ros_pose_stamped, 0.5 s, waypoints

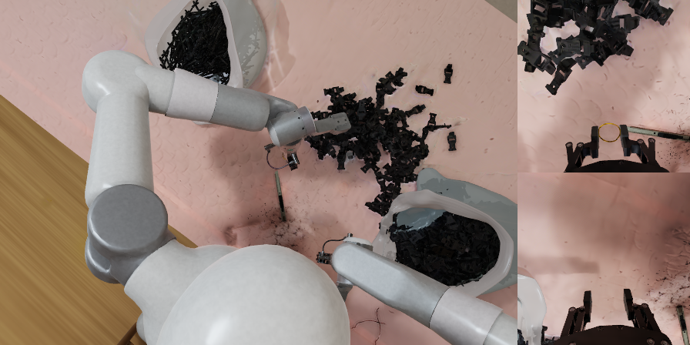R 221 -90 74, 0 0 -100, -51 86 0, 39. L 353 170 73, 3 -2 -100, -45 -89 0, 26. Camera 110 56 1194, 14 12 -98, 66 -75 0
right_pose: {position: {x: 0.2209, y: -0.0896, z: 0.0744}, orientation: {x: 0.264, y: -0.965, z: 0.000, w: 0.002}}
right_gripper: {position: 0.0392}
left_pose: {position: {x: 0.3527, y: 0.1696, z: 0.0726}, orientation: {x: 0.973, y: -0.230, z: 0.019, w: 0.005}}
left_gripper: {position: 0.0263}

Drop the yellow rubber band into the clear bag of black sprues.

right_pose: {position: {x: 0.2208, y: -0.0897, z: 0.0746}, orientation: {x: 0.264, y: -0.965, z: 0.001, w: 0.001}}
right_gripper: {position: 0.0398}
left_pose: {position: {x: 0.3809, y: 0.3376, z: 0.1618}, orientation: {x: 0.981, y: -0.178, z: 0.073, w: 0.012}}
left_gripper: {position: 0.0233}
